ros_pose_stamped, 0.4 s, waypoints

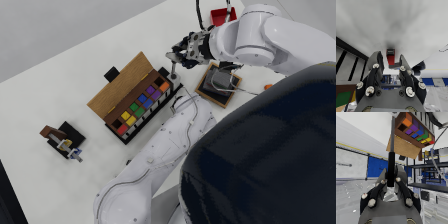R 497 -103 287, 49 43 -76, -70 71 -5, 18. L 342 21 32, 0 34 -94, -100 0 0, 40. Camera 260 71 1023, 16 -10 -98, -54 -84 0
right_pose: {position: {x: 0.4974, y: -0.1029, z: 0.2872}, orientation: {x: -0.362, y: 0.865, z: 0.111, w: 0.329}}
right_gripper: {position: 0.0180}
left_pose: {position: {x: 0.3421, y: 0.0207, z: 0.0318}, orientation: {x: -0.696, y: 0.697, z: 0.122, w: 0.123}}
left_gripper: {position: 0.0401}

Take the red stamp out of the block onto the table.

right_pose: {position: {x: 0.4975, y: -0.1030, z: 0.2870}, orientation: {x: -0.363, y: 0.865, z: 0.111, w: 0.329}}
right_gripper: {position: 0.0000}
left_pose: {position: {x: 0.3434, y: 0.0218, z: 0.0405}, orientation: {x: -0.695, y: 0.697, z: 0.122, w: 0.126}}
left_gripper: {position: 0.0399}
